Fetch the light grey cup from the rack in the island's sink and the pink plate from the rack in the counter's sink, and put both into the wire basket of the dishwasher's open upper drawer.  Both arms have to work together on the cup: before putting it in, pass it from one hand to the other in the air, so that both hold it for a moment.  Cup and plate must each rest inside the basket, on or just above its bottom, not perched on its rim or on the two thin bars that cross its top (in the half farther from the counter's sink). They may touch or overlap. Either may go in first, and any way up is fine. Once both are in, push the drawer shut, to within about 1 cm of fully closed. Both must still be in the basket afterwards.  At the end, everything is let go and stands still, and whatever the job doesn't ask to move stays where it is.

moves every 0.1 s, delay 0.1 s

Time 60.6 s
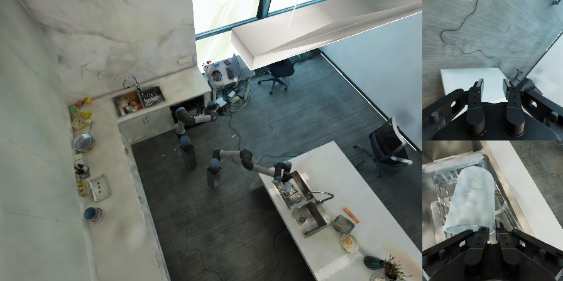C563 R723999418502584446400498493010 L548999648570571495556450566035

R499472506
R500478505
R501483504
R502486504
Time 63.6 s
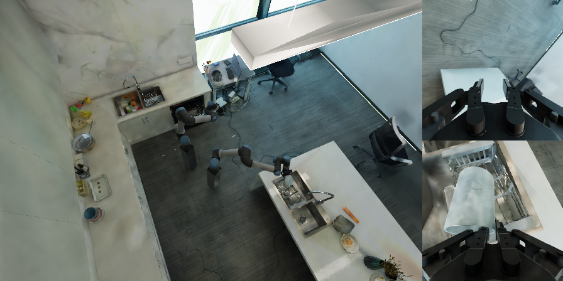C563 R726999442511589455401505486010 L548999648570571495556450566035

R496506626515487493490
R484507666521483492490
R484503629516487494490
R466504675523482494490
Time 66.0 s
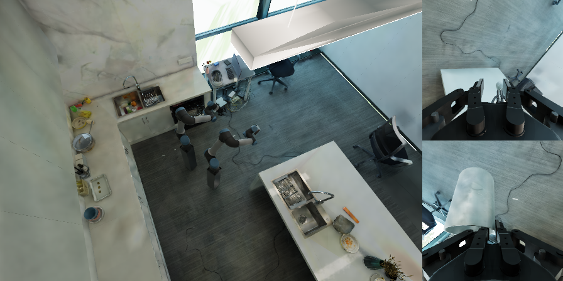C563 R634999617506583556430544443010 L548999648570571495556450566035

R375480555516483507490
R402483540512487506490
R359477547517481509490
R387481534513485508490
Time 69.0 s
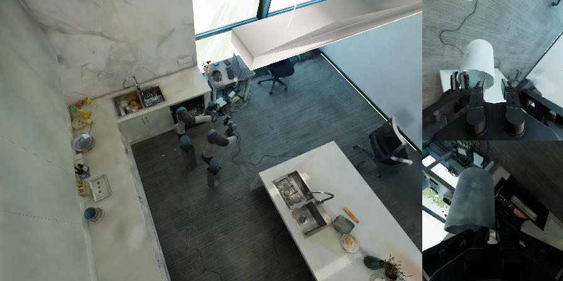C563 R545999636462556574445550433010 L550999648570571496555450567029

L512514499
L511512499
L510511500
L510510500
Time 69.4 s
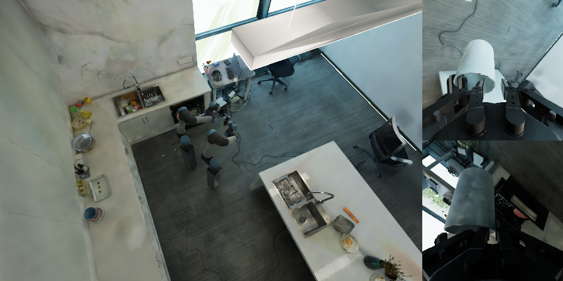C563 R545999636462556573445550433010 L552999648570572497555450567029

L509509500
L509508500
L508507499
L507507499
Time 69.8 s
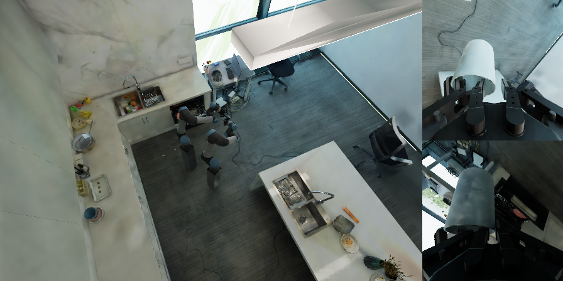C563 R545999637462556573445550433010 L554999648570572497555450567029

L507506499
L506506499
L506505500
L505505500
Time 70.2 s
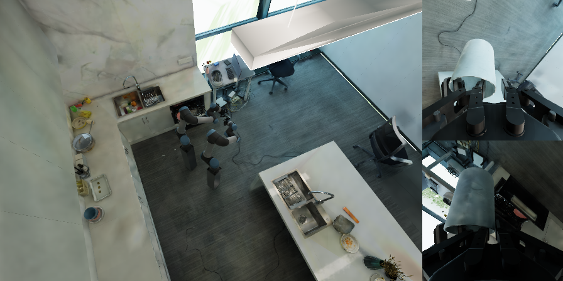C563 R545999637462556573445550433010 L555999648570572497555450567029

L505505500
L505504500
L505504500
L505504500
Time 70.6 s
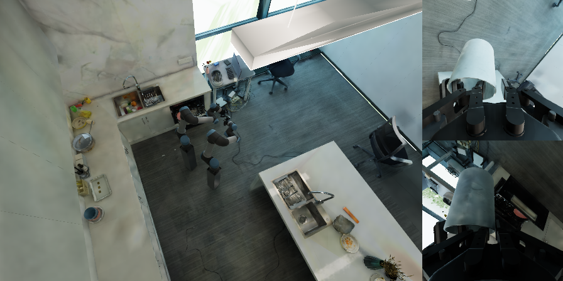C563 R545999637462556573445550433010 L556999648570572497555450567029

L505504500
L504504499
L504504499
L504504499
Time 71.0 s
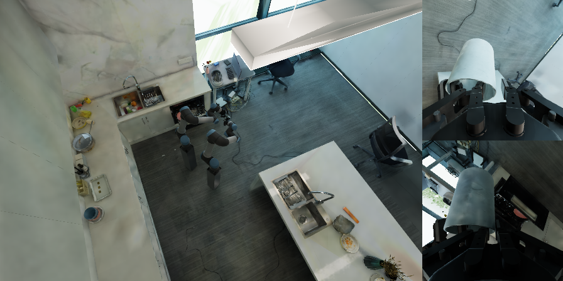C563 R545999637462556573445550433010 L557999648570572497555450567029

L504504500
L504504500
L504503500500500500471
L503502500500500500471
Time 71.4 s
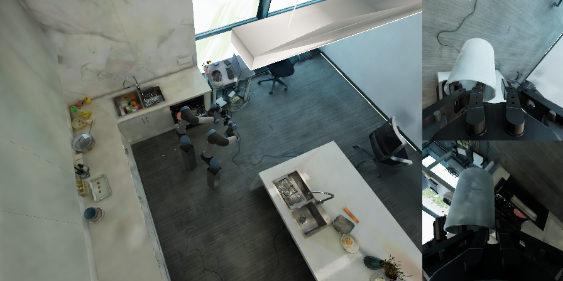C563 R545999637462556573445550433010 L558999648570572497555450567029

L502502500500500500471
L502501500
L502501500500500500484
L502501499500500500491
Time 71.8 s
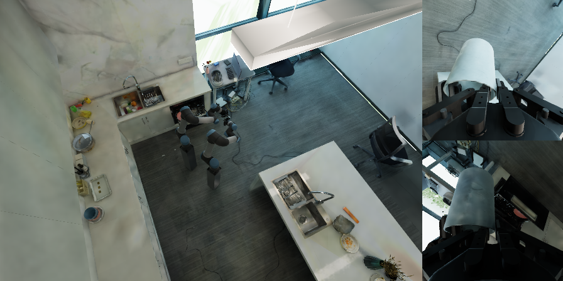C563 R545999637462556573445550433010 L558999648570572497555450567009

L501501500500500500491
L501501500500500500491
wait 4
R500500500500499500521
R500499500500499500521
R500499500500499500521
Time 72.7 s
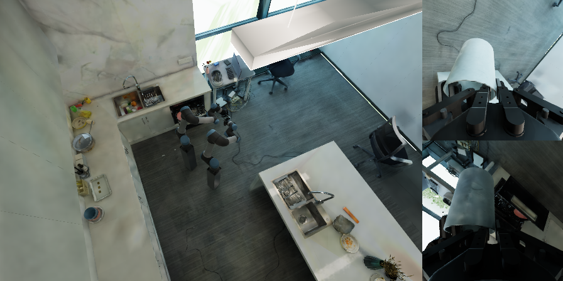C563 R546999636462556573445550433010 L558999648570572497555450567009

R499499500500500500521
R502496496501500500517
R504492492
R506489487
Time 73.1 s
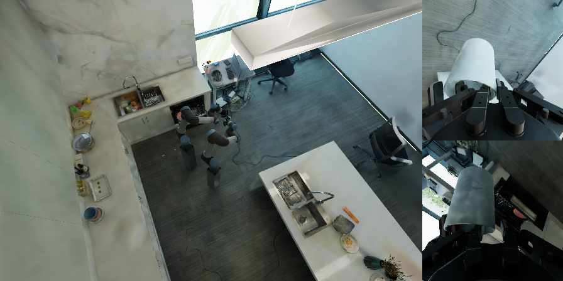C563 R546999636462556573445550433031 L558999648570572497555450567009

R508488484
R508489484
R508488483
R508488482
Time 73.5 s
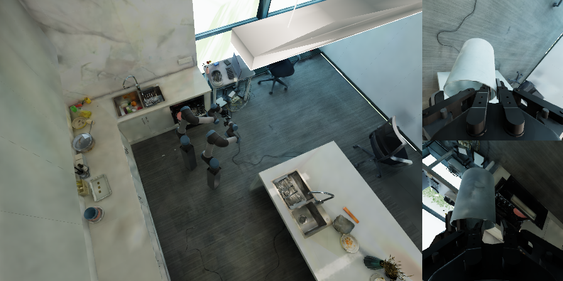C563 R547999633462556574445551433031 L558999648570572497555450567009

R509488481
R509487480
R508489482
R506492486
